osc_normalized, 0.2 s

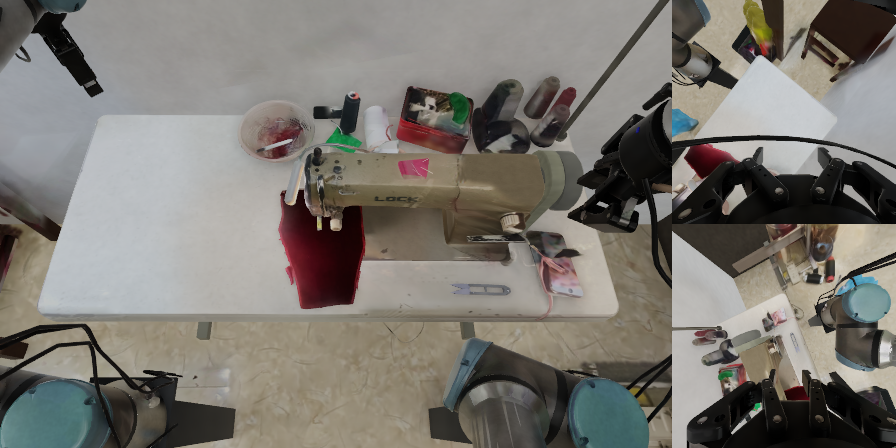R 256 -316 392, 15 1 -99, -91 40 -13, 46. L 525 415 319, -1 -1 -100, 79 62 -1, 87. Camera 2 5 853, 43 -1 -90, 0 -100 1

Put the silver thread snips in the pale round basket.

[-0.005, 0.001, 0.000, -0.005, 0.004, 0.016, -0.03, -0.006, 0.014, 0.010, 0.008, 0.004, 0.005, -1.00]
